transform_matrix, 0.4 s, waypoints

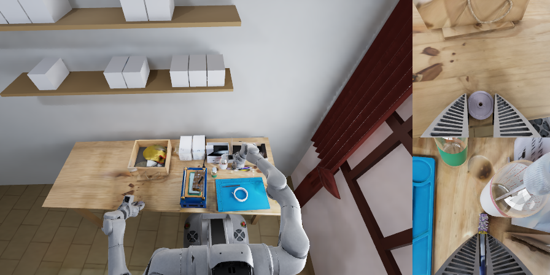R 677 -136 17, 16 18 -97, 98 4 17, 8. L 409 524 23, 58 -10 -81, -18 -98 0, 44. Camera -95 68 1306, 64 0 -76, -1 -100 -1
right matrix: -0.067 0.984 0.165 0.677 0.984 0.037 0.177 -0.136 0.168 0.174 -0.970 0.017; gripper: 0.008
left matrix: 0.797 -0.179 0.576 0.409 -0.145 -0.984 -0.105 0.524 0.586 0.000 -0.810 0.023; gripper: 0.044

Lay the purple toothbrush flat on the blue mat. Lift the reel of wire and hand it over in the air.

right matrix: -0.063 0.984 0.164 0.653 0.984 0.034 0.177 -0.139 0.168 0.172 -0.971 0.078; gripper: 0.001
left matrix: 0.778 -0.227 0.585 0.404 -0.122 -0.969 -0.214 0.524 0.616 0.095 -0.782 0.056; gripper: 0.037
